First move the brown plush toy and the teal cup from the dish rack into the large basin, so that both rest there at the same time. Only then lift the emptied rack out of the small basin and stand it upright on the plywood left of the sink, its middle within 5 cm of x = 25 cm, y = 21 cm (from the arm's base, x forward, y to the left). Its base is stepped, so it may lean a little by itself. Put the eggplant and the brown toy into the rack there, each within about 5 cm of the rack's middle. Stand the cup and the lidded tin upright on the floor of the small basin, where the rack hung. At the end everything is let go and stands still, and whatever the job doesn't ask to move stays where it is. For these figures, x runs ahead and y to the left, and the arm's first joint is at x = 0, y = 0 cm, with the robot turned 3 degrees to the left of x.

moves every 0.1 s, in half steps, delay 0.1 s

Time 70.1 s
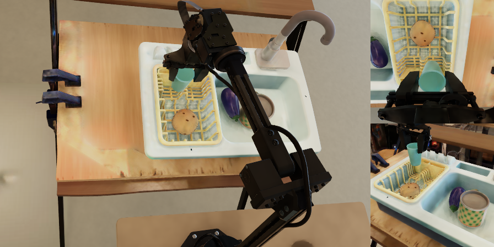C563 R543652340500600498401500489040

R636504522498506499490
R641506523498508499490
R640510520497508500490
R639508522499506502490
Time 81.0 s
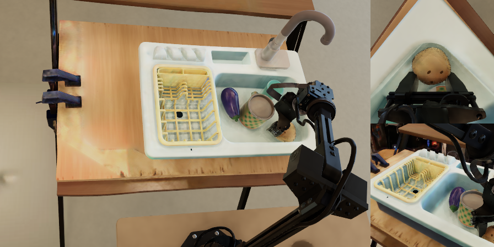C563 R604676330502600500434501424042

R499510494499502502505
R499510494
R501510493
R501510493
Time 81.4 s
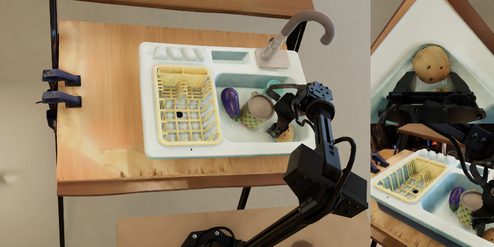C563 R604677330502600500435501424049

R501506496
R500504497
hold
hold
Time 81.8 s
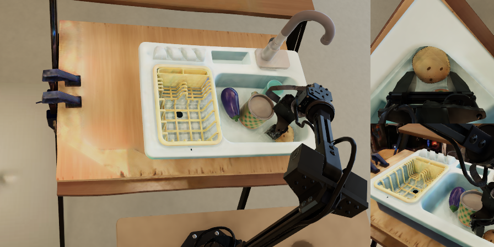C563 R604678329501600499434500425049

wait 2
R495506506
R489510514500498500500
R486510514
R485506516
R488470511
